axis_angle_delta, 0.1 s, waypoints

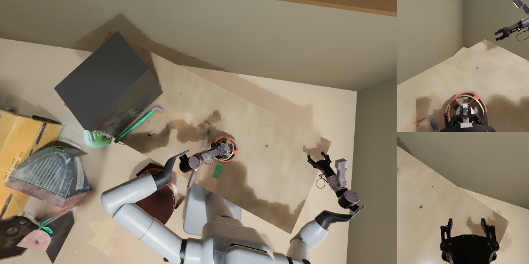R 465 -442 139, 76 29 -58, 37 -93 3, 71. L 429 74 183, 41 -63 -65, -84 -55 0, 11. Camera 367 196 1224, 12 2 -99, 15 -99 0

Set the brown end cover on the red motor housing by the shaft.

left position: 0.0 -0.7 0.5; rotation: -0.37 -0.74 0.56 1.1; gripper: 0.0
